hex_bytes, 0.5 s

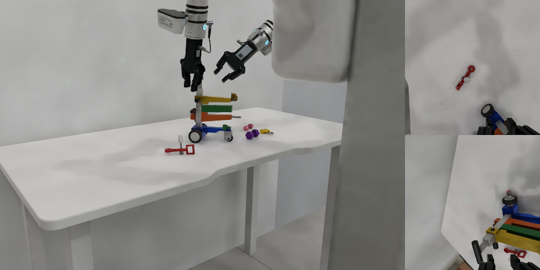R 61 107 1156, -73 65 -21, 68 62 -39, 30. L -33 125 1034, -9 96 25, -60 -25 76, 27. Camera 318, 0 26 97, 100 0 0

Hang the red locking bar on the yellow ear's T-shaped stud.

73E7D98337E1859C958058AA7A190797D7C4C2B8FE
